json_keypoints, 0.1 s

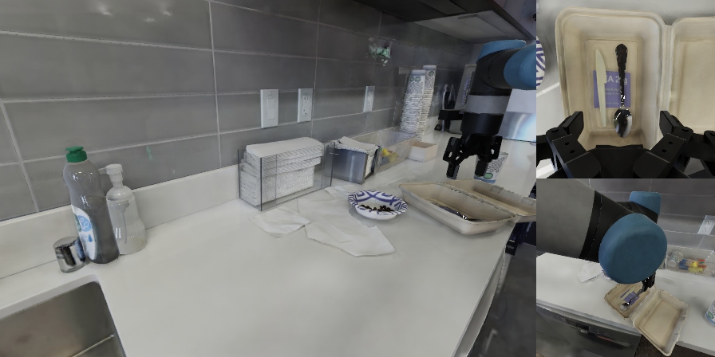R 396 -296 117, 0 1 -100, -41 -91 0, 85. Camera 228 491 341, 73 -59 -35, -63 -78 0
{"arm": {"points": [396.3, -297.1, 237.5, 417.6, -248.7, 117.7, 374.2, -344.2, 117.3]}}

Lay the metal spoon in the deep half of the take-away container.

{"arm": {"points": [396.3, -295.2, 241.4, 418.0, -247.4, 121.4, 374.6, -342.9, 121.3]}}
